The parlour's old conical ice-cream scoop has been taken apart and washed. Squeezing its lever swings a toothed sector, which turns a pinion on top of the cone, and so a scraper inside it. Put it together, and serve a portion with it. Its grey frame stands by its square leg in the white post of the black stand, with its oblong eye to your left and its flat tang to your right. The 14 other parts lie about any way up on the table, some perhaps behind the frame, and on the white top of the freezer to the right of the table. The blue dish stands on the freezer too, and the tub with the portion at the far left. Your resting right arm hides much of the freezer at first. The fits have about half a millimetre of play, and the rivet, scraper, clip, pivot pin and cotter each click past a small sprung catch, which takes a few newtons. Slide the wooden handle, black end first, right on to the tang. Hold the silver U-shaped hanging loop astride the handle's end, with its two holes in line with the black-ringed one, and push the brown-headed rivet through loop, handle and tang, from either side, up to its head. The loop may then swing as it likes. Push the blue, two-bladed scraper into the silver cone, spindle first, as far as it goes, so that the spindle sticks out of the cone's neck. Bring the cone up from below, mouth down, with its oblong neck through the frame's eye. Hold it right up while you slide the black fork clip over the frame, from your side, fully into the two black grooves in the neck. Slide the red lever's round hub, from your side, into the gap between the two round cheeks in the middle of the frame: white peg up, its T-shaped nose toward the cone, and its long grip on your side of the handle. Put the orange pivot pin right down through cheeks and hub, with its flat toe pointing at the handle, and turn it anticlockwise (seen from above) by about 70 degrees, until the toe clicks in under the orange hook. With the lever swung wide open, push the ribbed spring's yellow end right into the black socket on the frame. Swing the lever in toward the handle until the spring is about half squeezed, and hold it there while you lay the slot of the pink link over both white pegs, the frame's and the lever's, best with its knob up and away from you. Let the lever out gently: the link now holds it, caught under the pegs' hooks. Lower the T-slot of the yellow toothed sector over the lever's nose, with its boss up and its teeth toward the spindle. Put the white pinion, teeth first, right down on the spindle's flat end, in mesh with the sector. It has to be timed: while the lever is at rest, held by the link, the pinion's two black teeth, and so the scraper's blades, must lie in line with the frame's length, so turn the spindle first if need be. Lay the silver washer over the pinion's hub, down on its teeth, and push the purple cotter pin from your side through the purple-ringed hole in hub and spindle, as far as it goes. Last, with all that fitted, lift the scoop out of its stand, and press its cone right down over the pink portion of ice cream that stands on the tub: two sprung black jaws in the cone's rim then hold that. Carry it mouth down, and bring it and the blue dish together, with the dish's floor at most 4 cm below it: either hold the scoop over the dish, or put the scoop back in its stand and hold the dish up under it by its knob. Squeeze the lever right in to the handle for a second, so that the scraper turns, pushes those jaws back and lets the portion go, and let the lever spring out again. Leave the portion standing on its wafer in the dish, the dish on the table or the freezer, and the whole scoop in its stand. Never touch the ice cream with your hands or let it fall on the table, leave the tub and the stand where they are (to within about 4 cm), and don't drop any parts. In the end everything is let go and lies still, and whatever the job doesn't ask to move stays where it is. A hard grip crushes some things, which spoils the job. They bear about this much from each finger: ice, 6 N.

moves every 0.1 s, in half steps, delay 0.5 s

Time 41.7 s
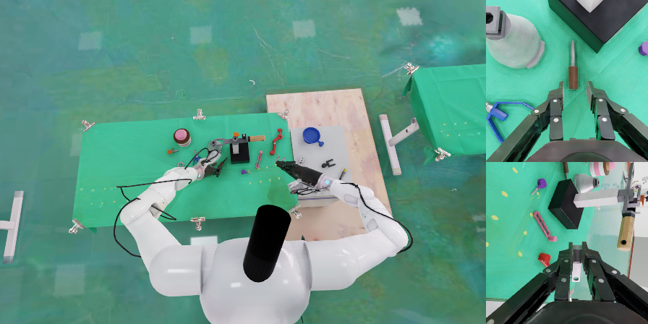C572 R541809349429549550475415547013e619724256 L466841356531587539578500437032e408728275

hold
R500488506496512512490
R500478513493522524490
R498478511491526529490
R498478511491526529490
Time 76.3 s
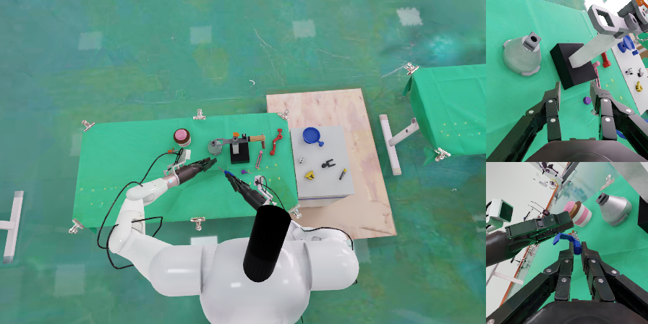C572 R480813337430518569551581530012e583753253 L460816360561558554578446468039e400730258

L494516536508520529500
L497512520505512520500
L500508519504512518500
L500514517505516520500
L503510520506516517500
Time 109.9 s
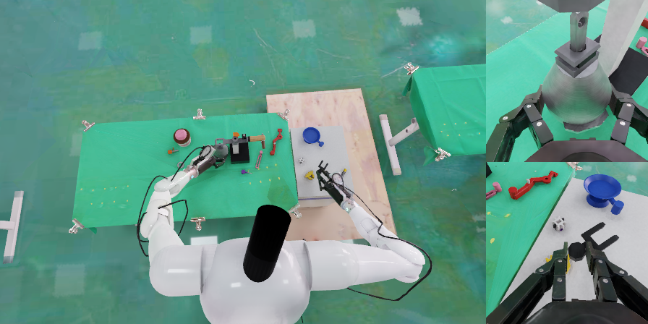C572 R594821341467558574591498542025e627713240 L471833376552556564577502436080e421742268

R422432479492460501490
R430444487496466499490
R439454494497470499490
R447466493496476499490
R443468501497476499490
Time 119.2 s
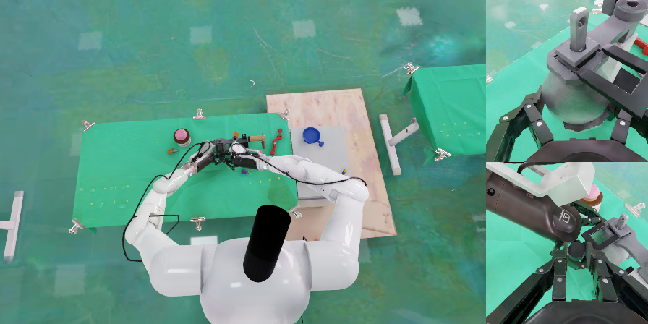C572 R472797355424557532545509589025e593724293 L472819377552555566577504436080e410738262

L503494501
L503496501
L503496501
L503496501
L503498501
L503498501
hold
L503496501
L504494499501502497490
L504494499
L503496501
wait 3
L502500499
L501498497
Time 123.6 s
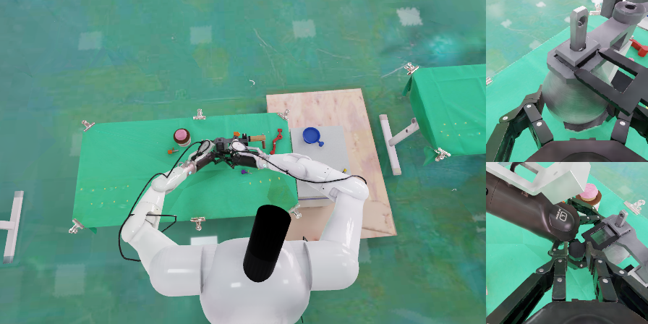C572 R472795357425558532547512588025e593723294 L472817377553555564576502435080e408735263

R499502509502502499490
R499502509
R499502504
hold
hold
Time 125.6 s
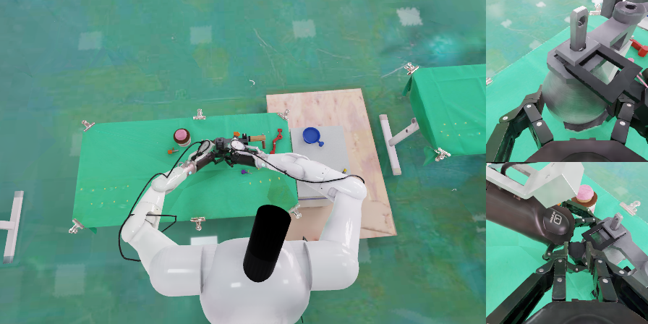C572 R471796359426558534549511587025e592723295 L472817377553555564576502435080e408735263

R503500490
R502502493
R499500498
hold
R498500501
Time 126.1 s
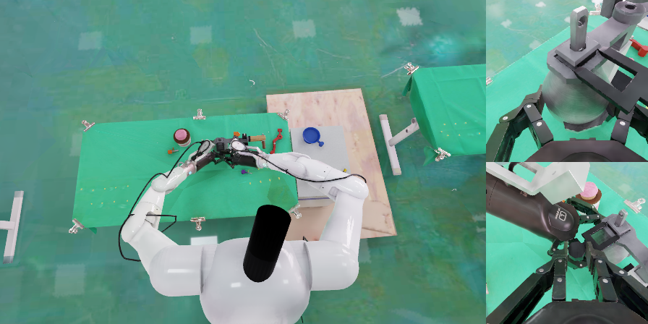C572 R472795356425559531547514587025e593722295 L472817377553555564576502435080e408735263

R496498506
R496498508
R498498507502502499490
R498498507
R498498507
R498498505
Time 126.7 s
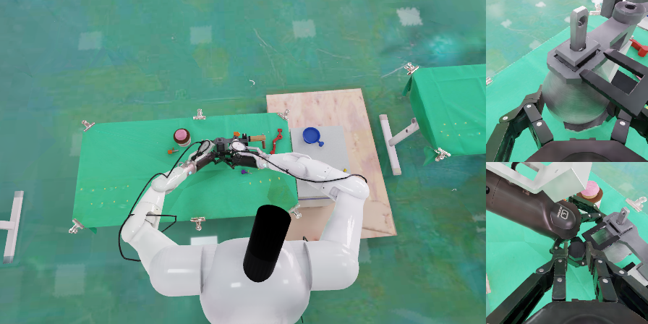C572 R472795356425559530547514587025e593722295 L472817377553555564576502435080e408735263

R498498505
R498496507
R497496510
R498496513502502499490
R497496516
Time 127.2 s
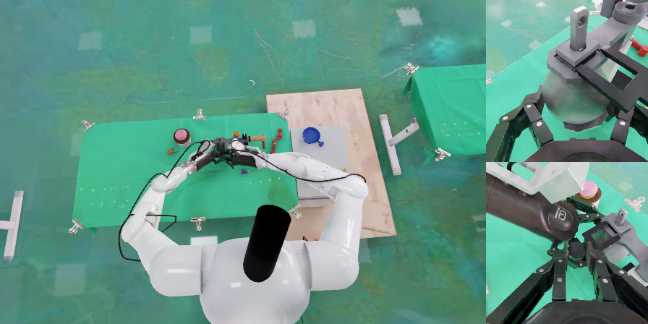C572 R472796357426560531547513587025e592722296 L472817377553555564576502435080e408735263

R500496517
R500494519
R500492519
R500492517
R500492517
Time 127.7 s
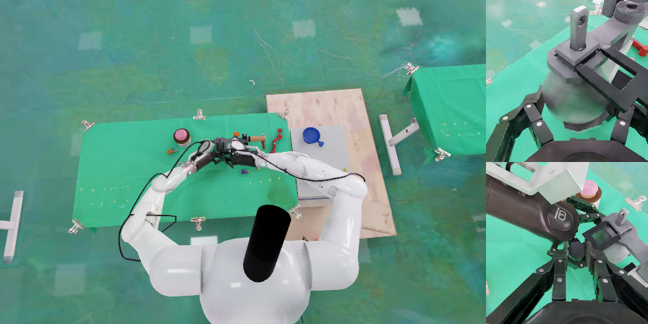C572 R472796357426560531547513587025e591722296 L472817377553555564576502435080e408735263

R502490518
R502490518
R502490516
R502490516
R502490516
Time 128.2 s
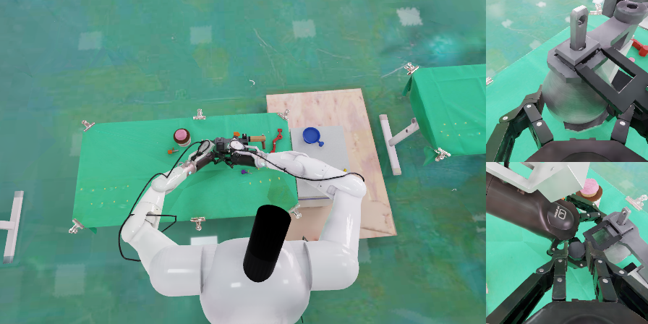C572 R471797357426561530547514587025e591721297 L472817377553555564576502435080e408735263

R502490516
R502490516
R502490516
R502490516
R502490516
R501490510497500499490
R501490504492498496490
R499490503492498496490
R499492498493496498490
R497494492490494497490
R497494491489496498490
R495496493496498499490
R495498493
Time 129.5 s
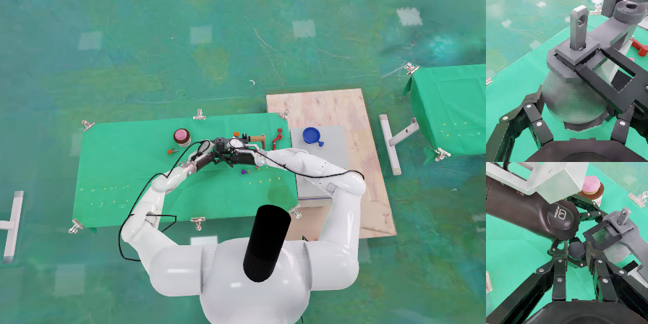C572 R472796357427563527547517587025e589719299 L472817377553555564576502435080e408735263

R496498495
hold
hold
hold
R499498503498498501490
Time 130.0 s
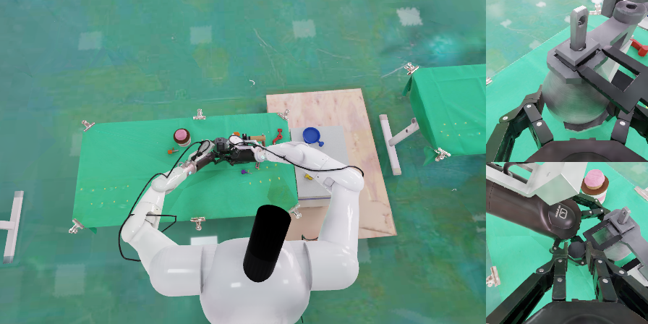C572 R472796356428566522545520587025e587717301 L472817377553555564576502435080e408735263

R498496507
R496496508
R499496509
R501496508
R501498508
R499498509
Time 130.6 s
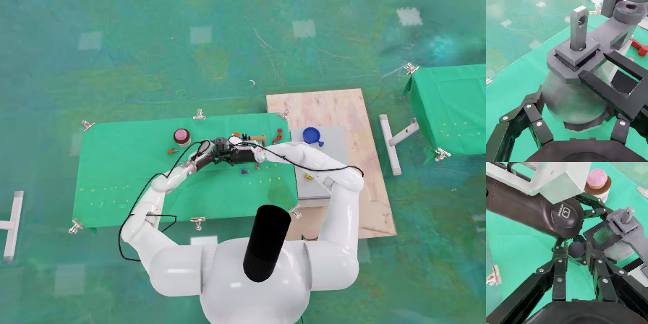C572 R472796356428566520544521587025e587717302 L472817377553555564576502435080e408735263

R499498509
R501498510
R500498513
R500496513
R500496511
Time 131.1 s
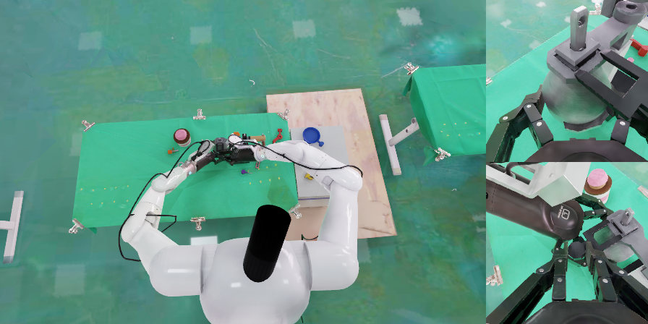C572 R471796356427566520544522587025e586717302 L472817377553555564576502435080e408735263

R500498511
R500498511
R498496507
R500498506
R500498506
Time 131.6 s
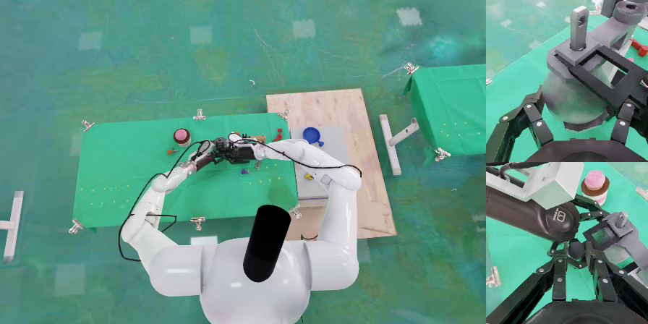C572 R471796358428566520544521587025e585717303 L472817377553555564576502435080e408735263

R500498506
R500498506
R499498504
R499498504
R499498504
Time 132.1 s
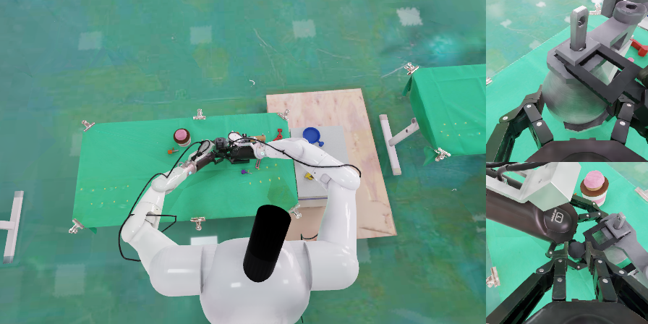C572 R471796359428566520544522587025e584717303 L472817377553555564576502435080e408735263

R499498504
R501498504
R501498504
R499498503
R499498503
hold
R501498508
R501500515497498499490
R500500519
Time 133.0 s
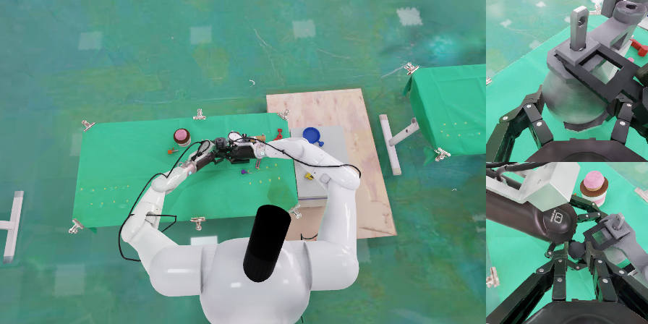C572 R471796359427566520544522587025e583717303 L472817377553555564576502435080e408735263

R499500522
R501500521
R502500523
R502500529503504497490
R502500531 L501500496
R503500533 L502500495
R505500532 L502500495
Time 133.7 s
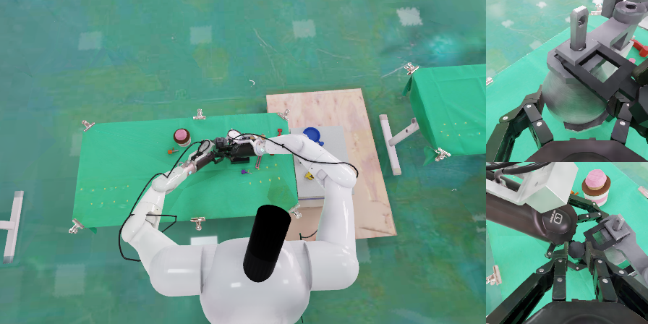C572 R471796360427567516542524588025e580716305 L472817377553555565577502436080e408735263

R506500530 L504500494
R506500530504504501490 L506500494
R506500530504504501490 L506500494
R506500530506504500490 L504500494
R507500532506506500490 L504500494
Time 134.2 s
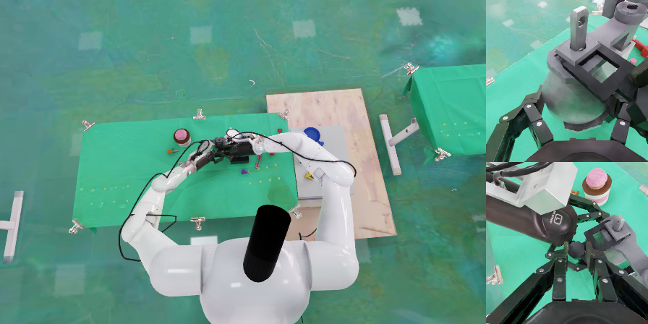C572 R470796360428568515542525588025e578715306 L471817377552555565577502436080e408735263

R507500532506506498490 L506500494
R507500532506504498490 L506498494
R508500529506504500490 L506498494
R508500529506504500490 L506498494
R509498531506504500490 L506498494
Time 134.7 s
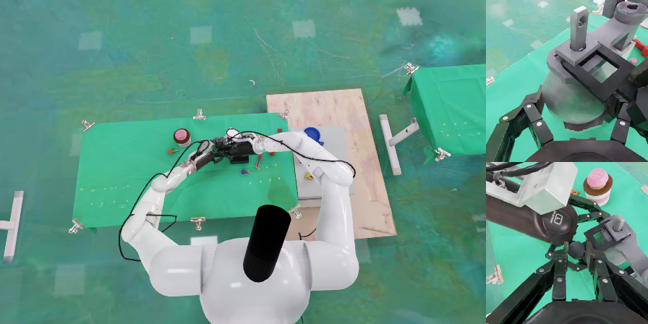C572 R470796360427567515541525588025e577715306 L471817377552555565577503436080e408735263

R509498531506506498490 L506498494
R508500529506506498490 L506498494
R510500528506504500490 L506498494
R511500530506504500490 L506498494
R511500530506504498490 L506498494
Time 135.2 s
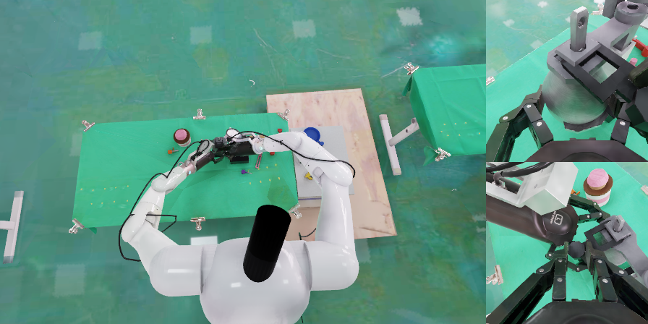C572 R470796360427567515541525588025e577715306 L471817377552555565577502436080e408735263

R510500528506504498490 L506498494
R510500528506506498490 L506498494
R511500530506506498490 L506498494
R511500530506504500490 L506498494
R510500528506504500490 L506498494
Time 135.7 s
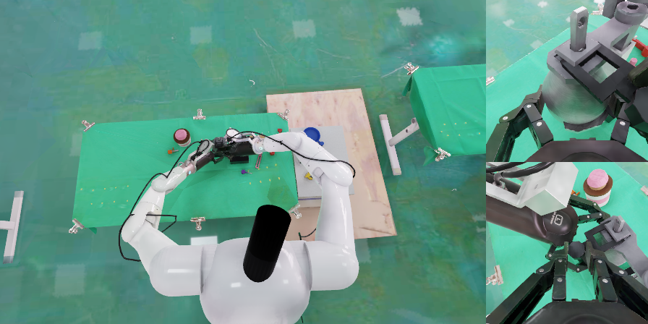C572 R470796361427567515541525588024e577715306 L471817377552555565577502436080e408735263

R510500528504504499490 L506498494
R511500530506504498490 L506498494
R510500528506504498490 L506498494
R510500528506506498490 L506498494
R510500528506506498490 L506498494
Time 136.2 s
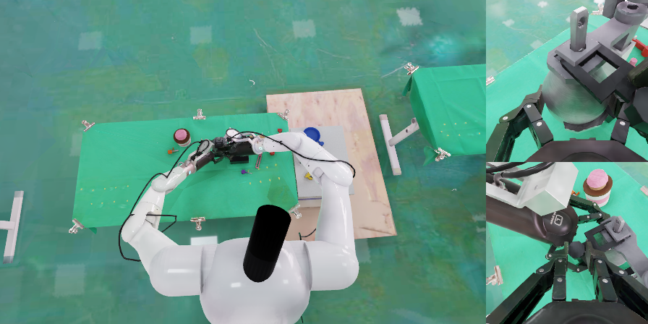C572 R470796361427567515541525588024e577715306 L471817377552555565577502436080e408735263

R511500530506504500490 L506498494
R510500528506504500490 L506498494
R510500528504504499490 L506498494
R511500530506504498490 L506498494
R510500528506504498490 L506498494
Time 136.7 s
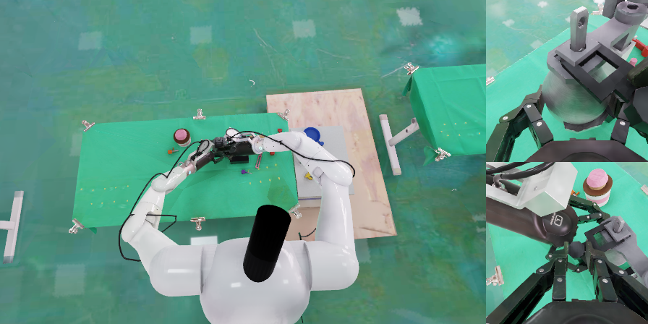C572 R470796361428567515542525587024e577715306 L471817377552555565577502436080e408735263

R510500528506506498490 L506498494
R510500528506506500490 L506498494
R512500528506504500490 L506498494
R513500529506504498490 L506500494
R510500528506504498490 L506500494
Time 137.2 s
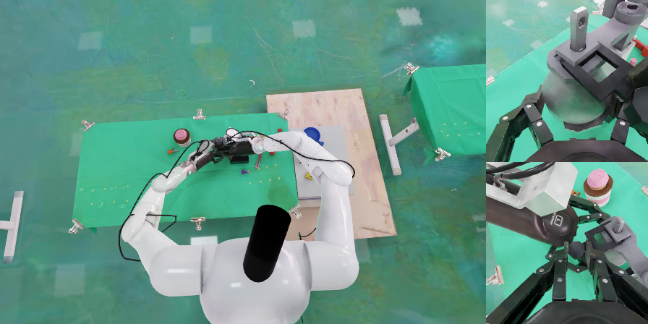C572 R470796361427567515541525588024e577715306 L471817377552555565577502436080e408735263

R510500528506504498490 L506500494
R512500523 L506500494
R512500517504502499490 L506500494
R511500513503500497490 L506500494
R511500507 L506500494
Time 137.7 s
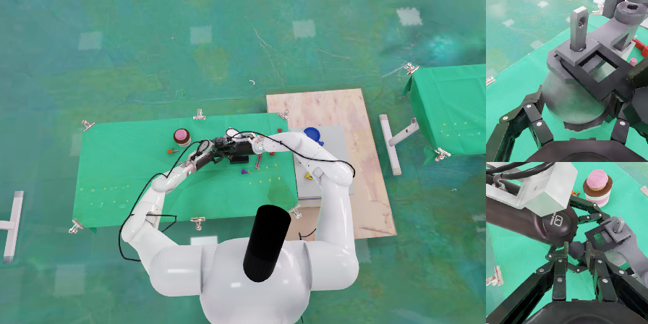C572 R469795361427567515541525588024e577715306 L471817377552555565577503436080e408735263

R510500503501500497490 L506500494
R510500499501498497490 L504500494
R508500493 L505500496
R507502489499498496490 L503500497
R507504491
R504504492
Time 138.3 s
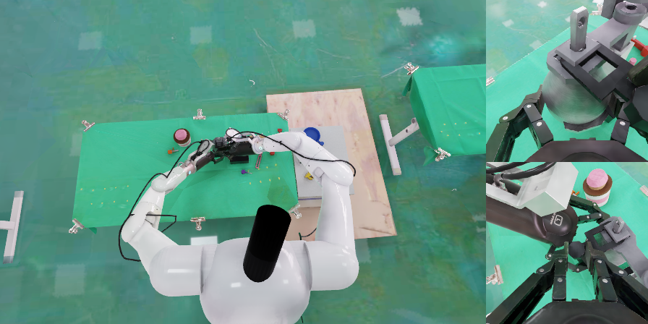C572 R470795360428568515541524588024e578714306 L471817377552555565577503436080e408735263

R504504494
R504504492
R504504492
R504504492
R502504495
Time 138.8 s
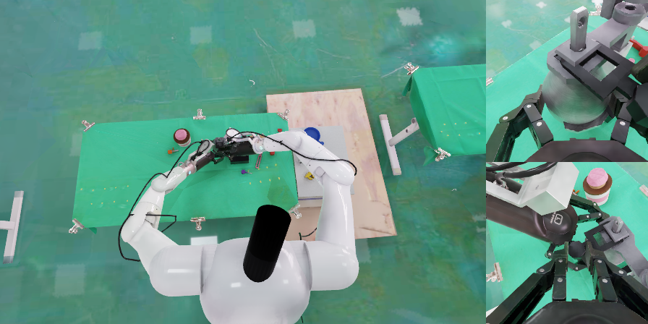C572 R471795360429569515541523588024e578713307 L472816377553555564576502435080e408735263

R502504495
R502504495
R502504495
R501504496
R501504497
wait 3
R502502506500498500490
R502500512
R500498517498498501490
R501498521
R500496525499500503490
R501496527
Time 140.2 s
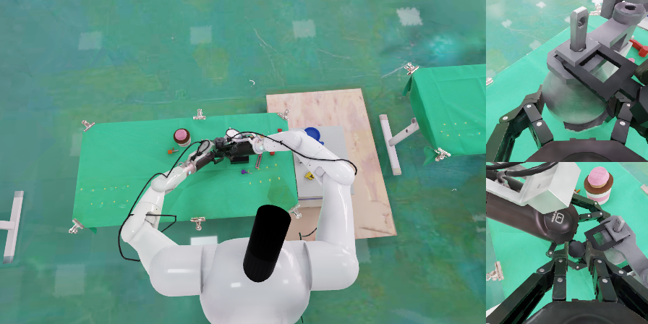C572 R471795360429569514539523589024e577713307 L472817377553555564576502435080e408735263

R499496528
R500496530
R500496530e477488508
R500496530e477488508
R499496528e483492506
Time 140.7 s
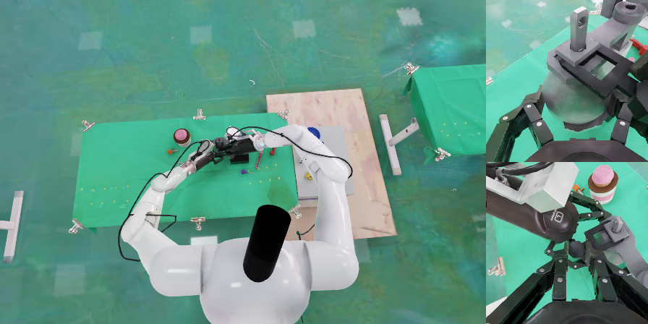C572 R471795361428569509536526590024e572712309 L472817377553556564576502435080e408735263

R500496525e487494505
R500496523e489496504
R500496523e488496502
R500496523e488498502
R501496521
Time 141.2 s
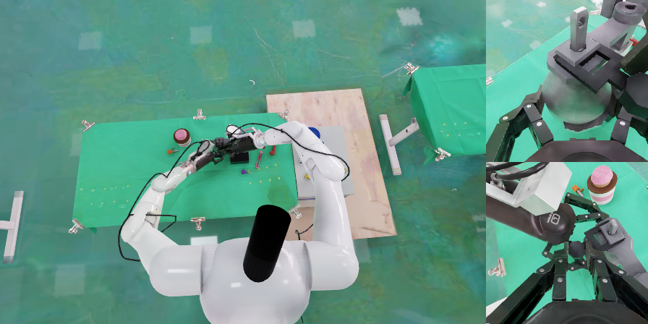C572 R471795362428569508536527589024e569711310 L472817377553556564576502435080e408735263

R501496521
R501496521e491496503
R501496521e491496503
R501496521e491496503
R501496521e491496503
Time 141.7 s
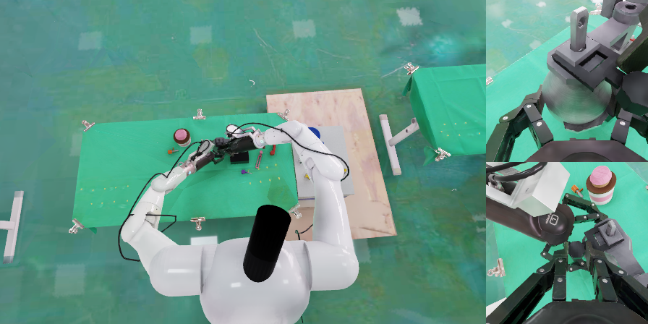C572 R471795363428569508536527589024e569711310 L471817377553556564576502435080e408735263

R501496521e490498501
R501496521e490498501
R502496516502502499490e492496503
R501496510e497494503
R500496506501500497490
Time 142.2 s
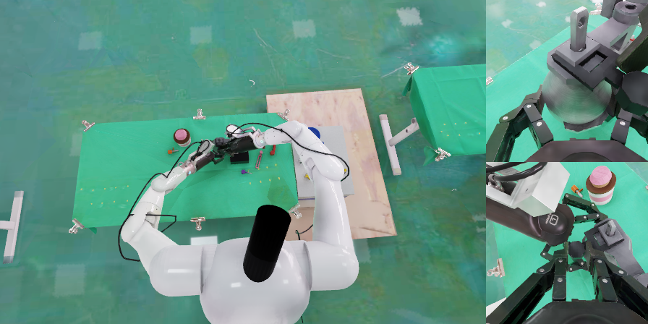C572 R471795363428569508536527589024e569710310 L471817377553556564576502435080e408735263

R501498504
R502498499
R502498495501500497490
hold
hold
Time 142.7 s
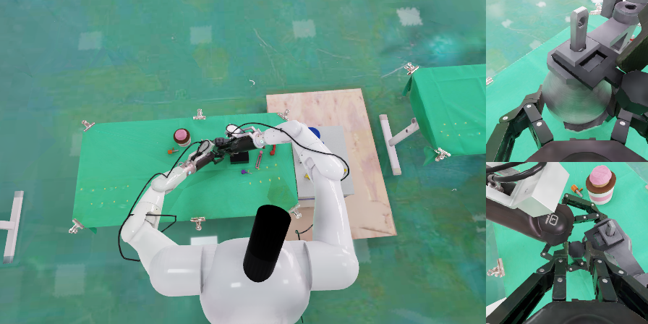C572 R471795363428569508536527589024e569710310 L472817377553556564576502435080e408735263

hold
hold
hold
hold
R499500504
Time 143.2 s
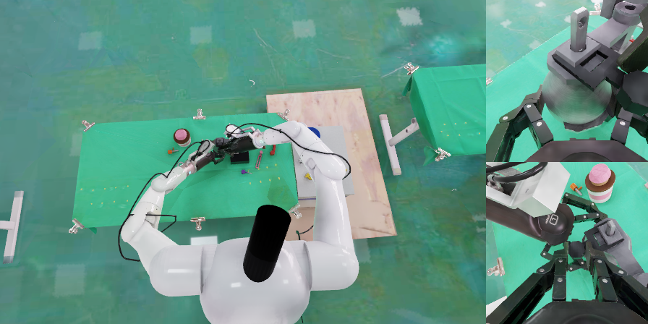C572 R471795362429570509537526589024e569709310 L472817377553555564576502435080e408735263

R500500511
R498498511
R496498514
R498498518
R497498520
R495498523504504501490
R497498520504504501490e506502498
R498498520505504502490
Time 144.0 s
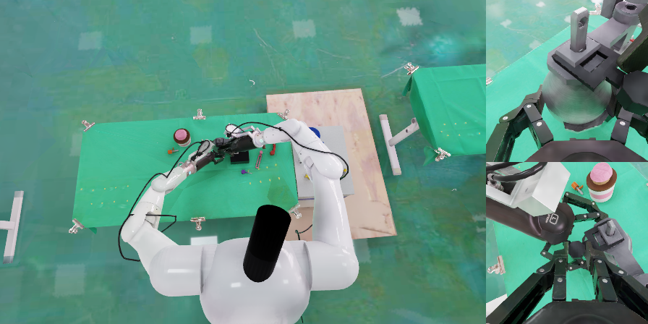C572 R471795362430571507536527590024e567709311 L472817377553556564576502435080e408735263

R498498520
R498498520
R498498520
R498498520
R498498520
